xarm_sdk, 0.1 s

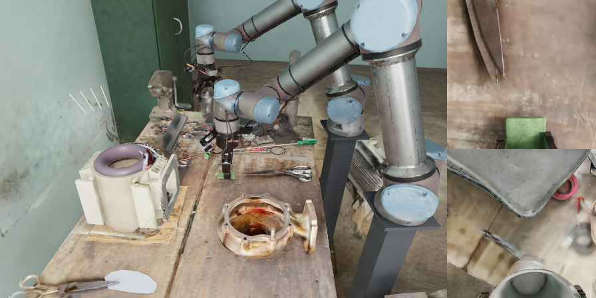R 588 -420 86, 0 1 -100, 94 34 0, 72. L 515 74 34, 0 0 -100, 10 99 0, 35. Camera 555 996 713, -2 -84 -53, -100 3 0
right.set_servo_cartesian([587.7, -420.0, 85.9, -179.9, -0.3, 110.0])
right.set_gripper_position(697)
left.set_servo_cartesian([515.2, 73.8, 33.7, -179.9, -0.2, 174.2])
left.set_gripper_position(343)

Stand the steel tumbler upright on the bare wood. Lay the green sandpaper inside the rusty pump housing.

right.set_servo_cartesian([588.3, -402.8, 138.2, -180.0, -0.2, 109.3])
right.set_gripper_position(312)
left.set_servo_cartesian([501.4, 128.7, 98.3, -179.9, -0.2, 185.4])
left.set_gripper_position(0)
